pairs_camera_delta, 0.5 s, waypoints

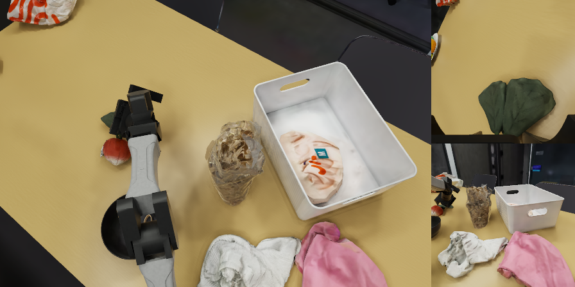R -291 -38 949, -57 -22 79, 77 19 61, 55. Camera 863, -1 -45 -89

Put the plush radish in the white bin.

position x=-1 y=+3 z=+1 rotation rx=-0.7 ry=+0.2 rz=-0.2 grip=-1
